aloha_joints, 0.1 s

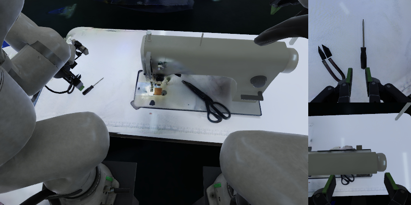R joints -4 -63 -7 -161 -3 127 -4, 351 -289 399, 48 -1 -88, -3 -100 0, 91. L joints 20 1 -3 -161 -41 164 96, 354 347 55, 13 -15 -98, -60 -80 4, 28. Camera -105 0 723, 51 6 -86, 6 -100 -3
[0.354, 0.019, -0.050, -2.817, -0.714, 2.858, 1.667, 0.31, -0.069, -1.095, -0.116, -2.810, -0.050, 2.220, -0.070, 1.00]

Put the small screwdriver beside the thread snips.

[0.299, 0.070, -0.068, -2.841, -0.477, 2.967, 1.379, 0.42, -0.069, -1.095, -0.116, -2.810, -0.050, 2.220, -0.070, 1.00]
